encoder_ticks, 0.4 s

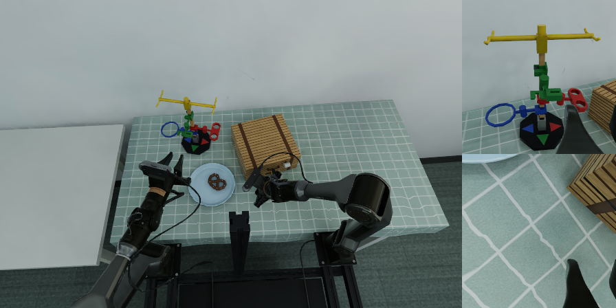R joints 58 94 -40 -45 27 39, 223 -71 50, 46 13 -88, 71 -64 29, 26. L joints -18 42 -18 -4 -10 4, 257 211 259, 94 -31 -14, -32 -95 -5, 29. Camera -155 49 981, 50 -1 -87, -7 -100 -2
2711,3120,1594,1540,2355,2491,26,1847,2528,1846,2002,1933,2096,29

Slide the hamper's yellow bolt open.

2629,3060,1631,1570,2329,2629,27,1847,2528,1846,2002,1933,2096,30
